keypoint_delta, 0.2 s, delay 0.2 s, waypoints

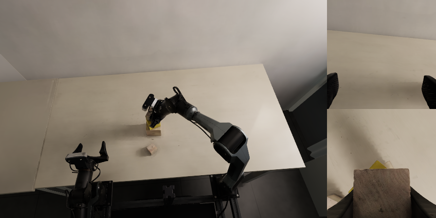R -55 847 446, -43 88 21, 44 0 90, 49. L -324 827 285, -5 24 97, 99 -8 7, 100. Camera 1015, -1 87 50, 100 1 0

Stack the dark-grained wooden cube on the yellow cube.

R499508503488499468509503519 L500500500
